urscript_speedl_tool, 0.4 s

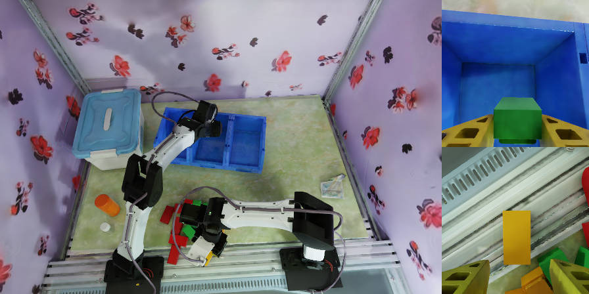R -57 875 145, -17 94 -29, -87 -1 49, 46. L -45 836 615, 24 78 58, 97 -18 -16, 31. Camera 953, -1 85 53, 100 2 0

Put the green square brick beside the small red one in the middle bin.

speedl(in_tool([-0.001, 0.000, -0.001, 0.00, 0.00, 0.00]), a=5) # right
rq_move(133) # right
speedl(in_tool([-0.003, -0.001, 0.003, 0.00, 0.00, 0.00]), a=5) # left
rq_move(254) # left
